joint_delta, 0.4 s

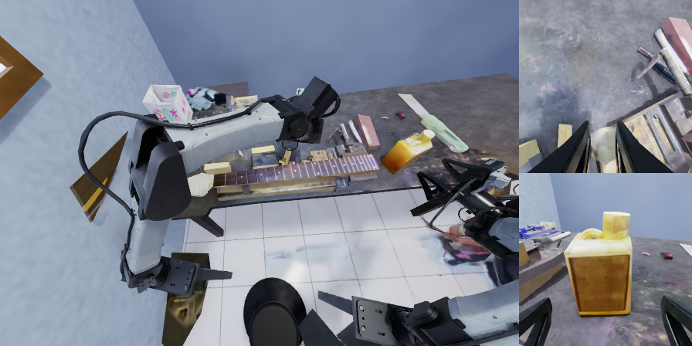R joints -40 128 46 73 -76 -9, 401 -438 81, 81 58 -4, 58 -81 0, 97. L joints -43 130 113 -35 -17 -32, 460 -57 133, 63 -20 -75, -15 -98 13, 24. Camera 46 -13 564, 49 16 -86, 18 -98 -8

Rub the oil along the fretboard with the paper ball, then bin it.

R500500500500500500501 L444518533559522598493
